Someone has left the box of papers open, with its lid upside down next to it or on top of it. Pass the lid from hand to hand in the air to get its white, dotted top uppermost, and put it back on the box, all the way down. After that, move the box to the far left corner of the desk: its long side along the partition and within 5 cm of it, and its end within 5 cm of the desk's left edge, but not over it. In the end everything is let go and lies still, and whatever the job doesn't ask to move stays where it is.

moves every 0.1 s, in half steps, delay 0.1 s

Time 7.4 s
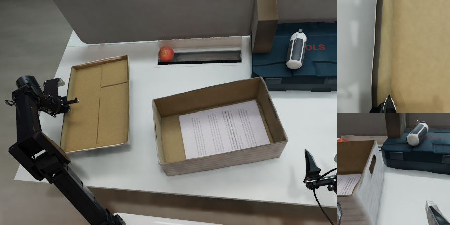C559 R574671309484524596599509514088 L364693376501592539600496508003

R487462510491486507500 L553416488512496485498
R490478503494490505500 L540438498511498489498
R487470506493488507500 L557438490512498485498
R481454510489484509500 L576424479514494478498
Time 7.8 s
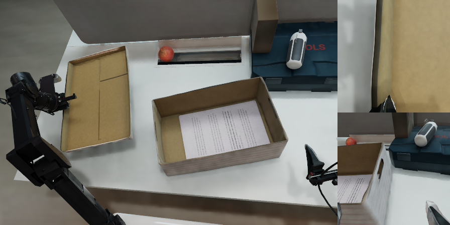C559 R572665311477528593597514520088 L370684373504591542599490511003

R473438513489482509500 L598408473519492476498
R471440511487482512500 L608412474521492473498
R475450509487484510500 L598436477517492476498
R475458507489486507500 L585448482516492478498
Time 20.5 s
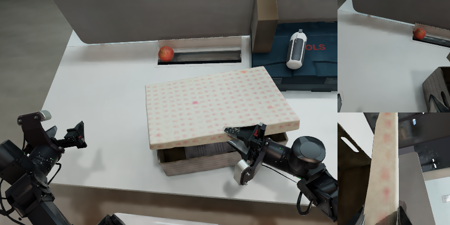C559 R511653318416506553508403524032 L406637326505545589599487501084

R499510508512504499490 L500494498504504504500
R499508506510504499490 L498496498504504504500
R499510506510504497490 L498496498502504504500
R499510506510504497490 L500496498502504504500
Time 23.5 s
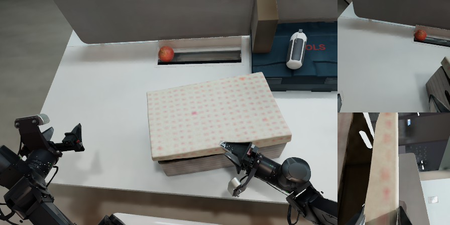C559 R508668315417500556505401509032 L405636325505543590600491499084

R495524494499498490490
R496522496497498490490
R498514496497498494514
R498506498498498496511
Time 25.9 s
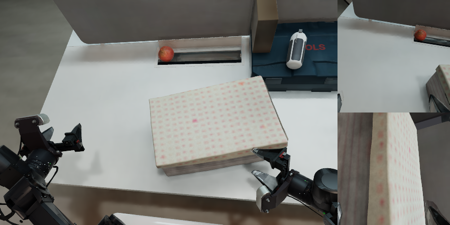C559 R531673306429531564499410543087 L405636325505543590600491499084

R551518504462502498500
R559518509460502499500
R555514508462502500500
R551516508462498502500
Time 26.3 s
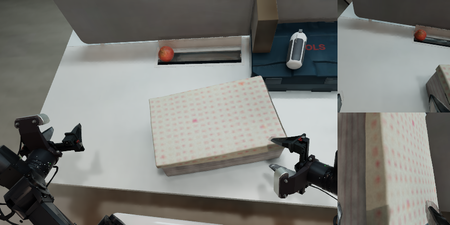C559 R543673311434544561501419559087 L405636325505543590600491499084

R554518516460498502500
R550516513462498504500
R546518513462498504500
R546520519458498507500
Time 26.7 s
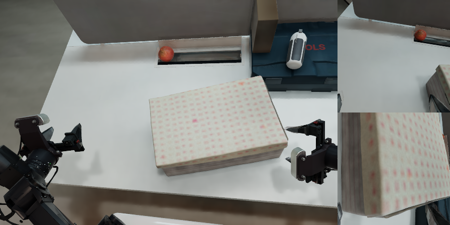C559 R555674317436555553501432573087 L405636325505543590600491499084

R538520516462498506500
R532522519463496508500
R533526528459496509500
R527524521463496508500
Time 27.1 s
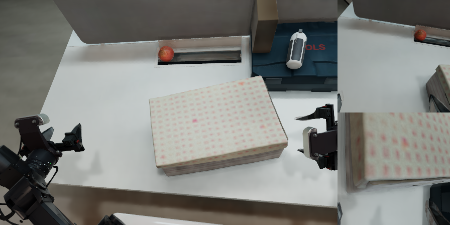C559 R564677325435564541501447585087 L405636325505543590600491499084

R518532520460496506500
R513538529456494505500
R508534519462496504500
R496538517462494504500
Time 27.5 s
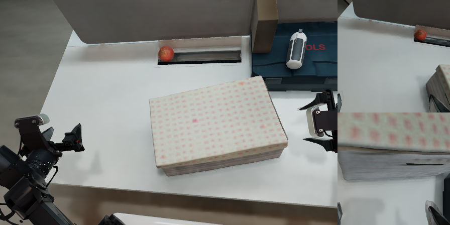C559 R570683334435571526499464593087 L405636325505543590600491499084

R487542526460492504500
R486544520462494504500
R481538510464494504500
R477532509468494504500
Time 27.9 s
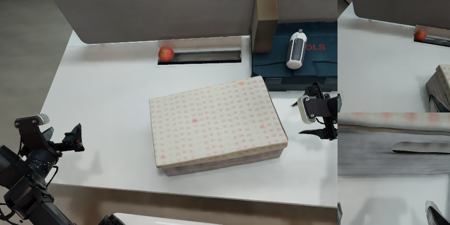C559 R569691343434575511492479597087 L405636325505543590600491499084

R476534503468496504500
R479526496472498503500
R485514492476500505500
R485510490478500504500
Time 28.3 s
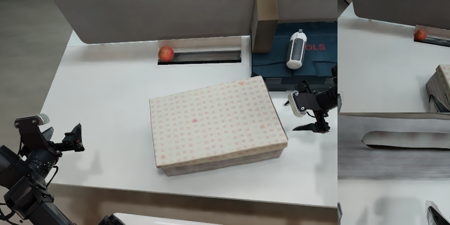C559 R566697347435576501488489599087 L405636325505543590600491499084

R487510487480500504500
R484510486480500504500
R484510486480500504500
R484510486480500504500
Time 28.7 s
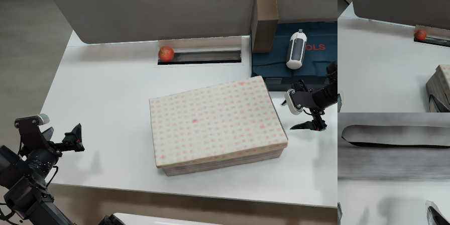C559 R565699349435576497487492599087 L405636325505543590600491499084

R486510485480500502500
R488508485482502502500
R490502481484502504500
R494500481484502504500
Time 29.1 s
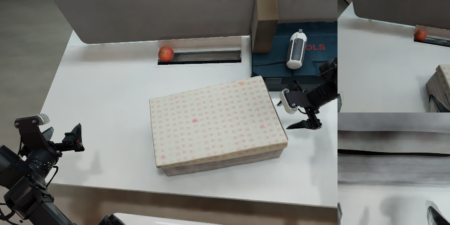C559 R563701350436576494485495599087 L405636325505543590600491499084

R496498480486502504500
R496500478484502504500
R494498479487502506500
R494498479487502506500
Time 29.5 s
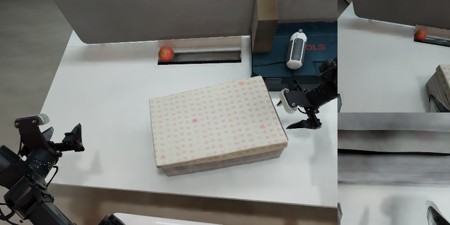C559 R563701350436576493485496599087 L405636325505543590600491499084

R494498485490502503500
R497498492494502503500
R498498496
hold
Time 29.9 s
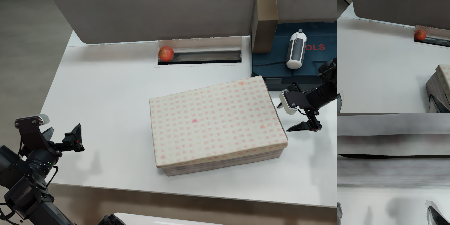C559 R562701348435575490486500599087 L405636325505543590600491499084

hold
hold
hold
R483500496
R467500494498500502500
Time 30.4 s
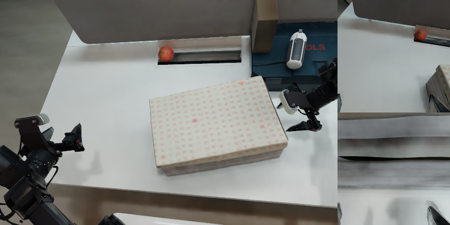C559 R562701348434575490486501599087 L405636325505543590600491499084

R462496498
R458490501
R464492500504502502500
R468492500
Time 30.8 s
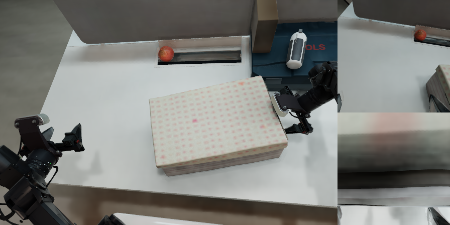C559 R555702346434574488486503599087 L405636325505543590600491499084

R468492500504504504500
R464492500505502506500
R456492499503500508500
R454490499503500510500
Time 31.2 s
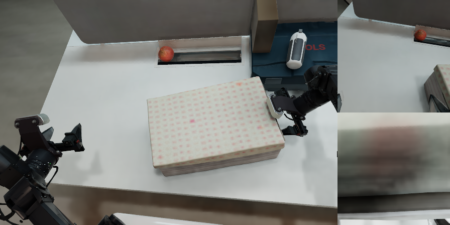C559 R551702345433574491489503599087 L405636325505543590600491499084

R451488497503502510500
R449488498503502510500
R445488498503502510500
R441488499503502512500
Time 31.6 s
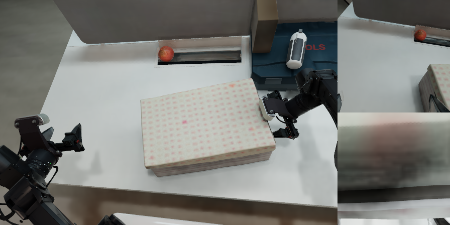C559 R545703344431572491491503599087 L405636325505543590600491499084

R435488497504502514500
R431486498504502514500
R425486498504502514500
R419486497504502516500
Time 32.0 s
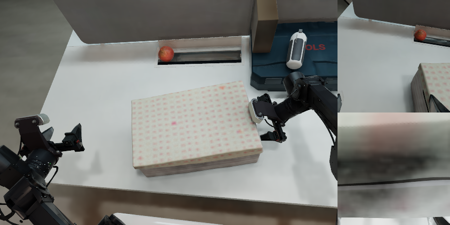C559 R535703343428569492492504600087 L405636325505543590600491499084

R413484498504504518500
R409484498504504518500
R434482501504502514500
R436482503504500514500
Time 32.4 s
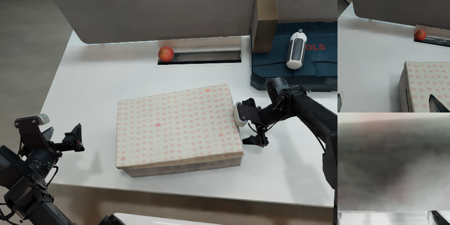C559 R521703341424565493495504600087 L405636325505543590600492499084

R428486502504502516500
R436486501506500515500
R430482502506500515500
R424482503506500515500
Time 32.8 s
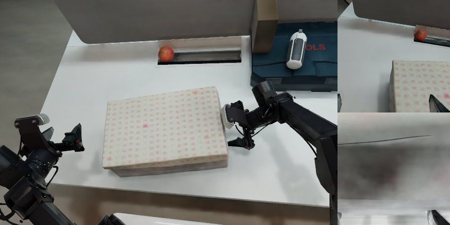C559 R511703341420560494496504600087 L405636325505543590600492499084

R436482501506500513500
R432484500506498513500
R426488502504500516500
R436488503506498513500
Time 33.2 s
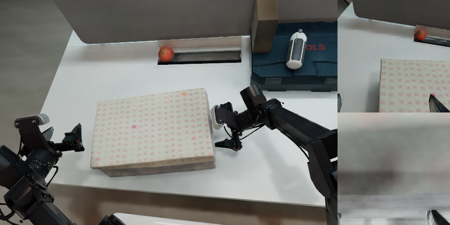C559 R500703341417556496498504600087 L405636325505543590600492499084

R432488502504498514500
R426488502504498516500
R434488503506498513500
R430484504508496513500
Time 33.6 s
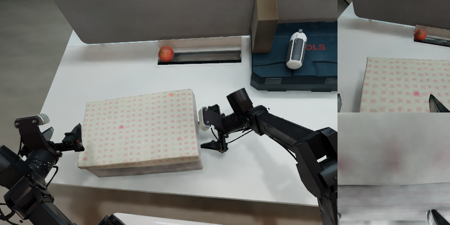C559 R489703340414551496498505600087 L405636325505543590600492499084

R424484507506498515500
R436486505506498513500
R432486504506496513500
R424486507506496515500
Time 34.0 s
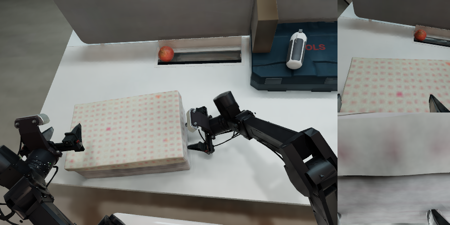C559 R478703341411545495497505600087 L405636325505543590600492499084

R438486503508498513500
R434482501508498513500
R424482509508498513500
R436484507507496511500
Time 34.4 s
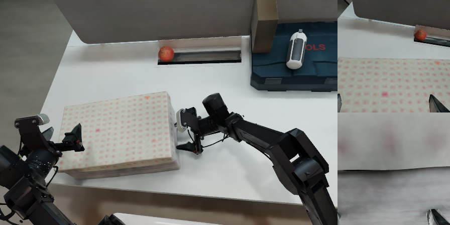C559 R468703341409540494495505600088 L405636325505543590600492499084

R434484505508496513500 L491524491490496503500
R429486510506498513500 L480548484483494506500
R422486507506496515500 L471568471475492507500
R426484504506496513500 L468568463473492507500
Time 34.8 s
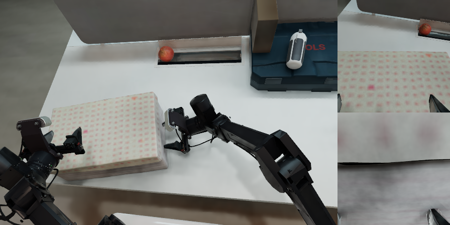C559 R456704343407535492493505600088 L403641323502548588600494501084

R450484502505498511500 L479548470480494504500
R456482503507498509500 L480550468480496502500
R452484505507498509500 L478556462478496502500
R460486501507498509500 L484548470482496500500
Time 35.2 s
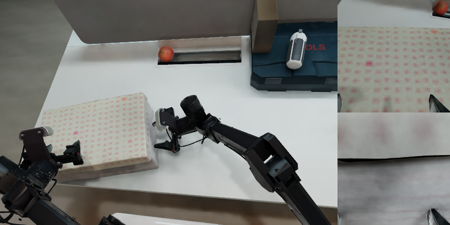C559 R448704344405530491492505600088 L398650317496559581600497507084

R466486498505498508500 L493544473482498500500
R468486500505498508500 L495542474484498502500
R470486497505498508500 L495544474484498500500
R473486495505498506500 L496536478486498500500
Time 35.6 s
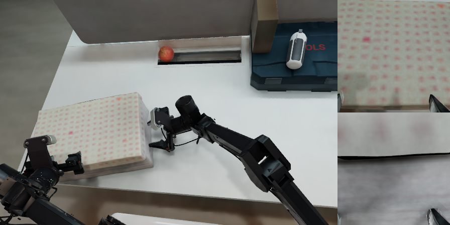C559 R444704345404528490491505599088 L395658313494567574600499509084

R479486492507498505500 L498522486492498499500
R481486492507498505500 L503520488492498499500
R479486494507498505500 L505520489492498499500
R477486493507498505500 L505522489492500497500
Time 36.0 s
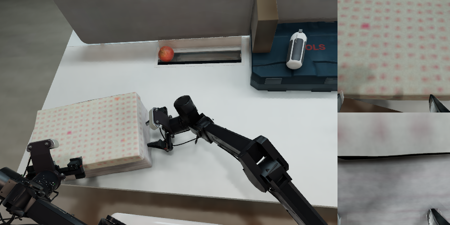C559 R442704346404527490491505599088 L394662310493571570599500510084

R479486492505498506500 L505520491494500497500
R481486492505498506500 L507520491494500497500
R481486494507498505500 L505520489492498499500
R481486492507496505500 L505518489492498499500
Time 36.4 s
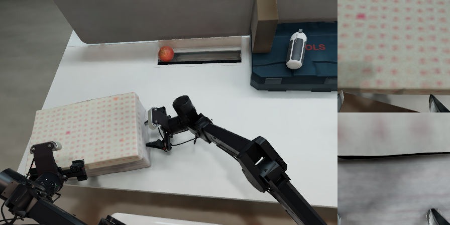C559 R441704346404527490491505599088 L395665309493573568599500511084

R483486492507496505500 L503512494
R485486492504498504500 L504508498
R485488492504498504500 L504506498
R487488491506498503500 L502504498
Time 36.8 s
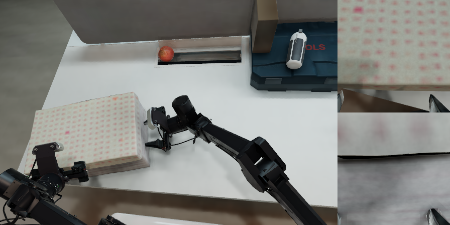C559 R440704346404526490490505599088 L395667308493575566599500511084

R487488491506498503500 L502504498
R487488491504498504500 L502504498
R491488493 L502504498
R496490496 L502502498
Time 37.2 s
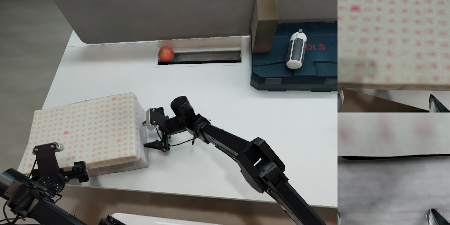C559 R439703345404526489490504599088 L395667308493575566599500511084

R500492500
R500494502
R500496502
R500494502
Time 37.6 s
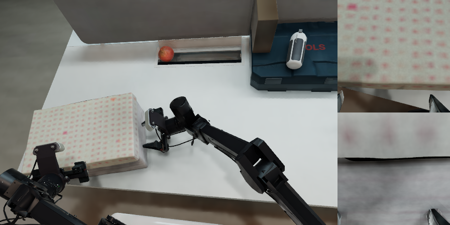C559 R439703345404526489490503599088 L395667308493575566599500511084

R500496502
hold
hold
hold
hold
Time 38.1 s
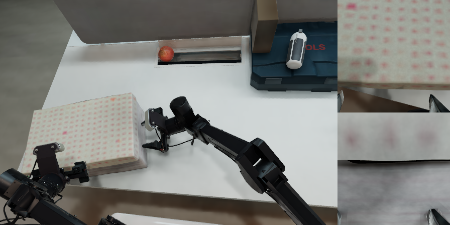C559 R438702345404525489489503599088 L395667308493575565599500511084

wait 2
R527500505 L493512491498498498500
R553502508 L484524480494496497500
R564496517502514500500 L487544475494498497500
R568492535504528502500 L493558475
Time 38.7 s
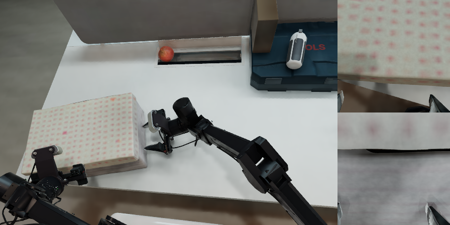C559 R443703343404525487488503599088 L393671305492577563599498514084

R564484535506536501500 L496566480
R564480529504540502500 L496568486502504504500
R543484521504530502500 L497546494504504504500
R546480519502530502500 L498546504504504504500
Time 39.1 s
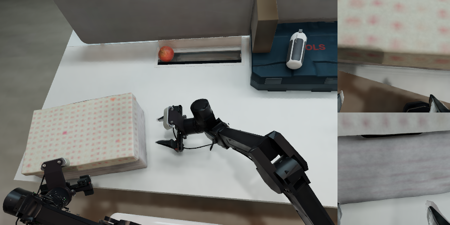C559 R455699347403523506506499600088 L393684301494579561599497515084

R560482513500534502500 L501558512507506505500
R554478514502530502500 L503554512506504503500
R560472515504532502500 L502542520506502503500
R569472508500536502500 L503538530508502503500
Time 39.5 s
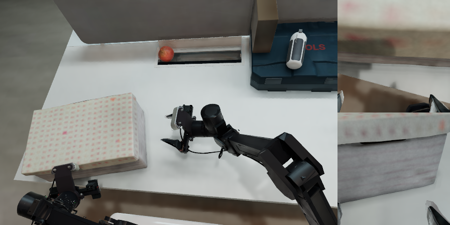C559 R463695347405521521521497598088 L394694302494578563599498512084

R561474507500532502500 L503532528506502503500
R561472505502530504500 L497520527
R568472498500532504500 L495512529
R566472499500532504500 L497512525
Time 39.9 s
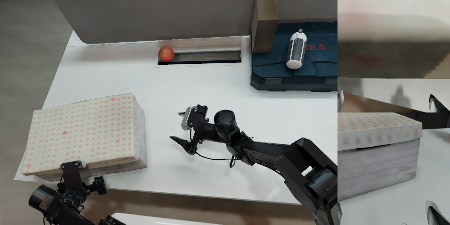C559 R474689345409519537537496593088 L395700307495576565600499509084

R566470499501534506500 L495506525
R570472494499536506500 L493502527
R562476495498532504500 L493500525
R556480496499530506500 L491498525504498504500
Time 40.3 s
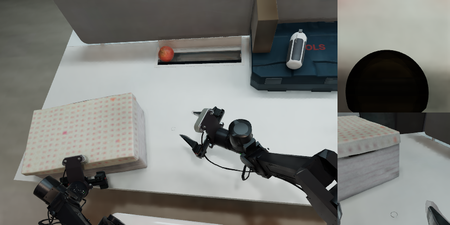C559 R485682342416515553553496585088 L395702312495576565600499509084

R558486494497532506500 L489496529
R550494496497532506500 L488496534
R536498500497528506500 L486494536506498503500
R523508503496518502500 L482490538508498503500
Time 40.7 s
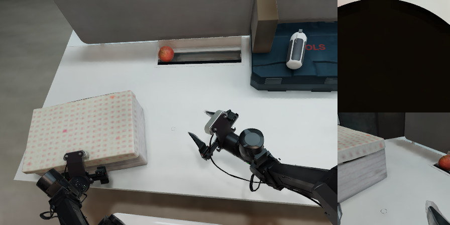C559 R493678340425511565566499575088 L395703316495576565600498509084

R517508506498512500500 L482488540509500505500
R515508506498508500500 L483486544509500505500
R513508505498506498500 L483486546509500505500
R511510505498506498500 L484488550509500505500
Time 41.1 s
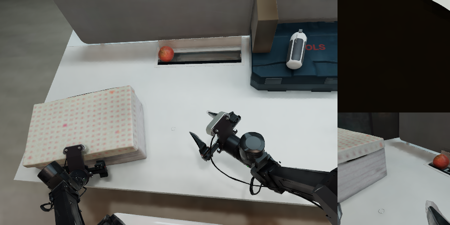C559 R494677340428510568568500573088 L393703322495575566600498509084

R511510507496506498500 L482488552509500505500
R511510505498506498500 L482488558511500505500
R506508503 L481486563511500505500
R502504502 L480484571513500505500
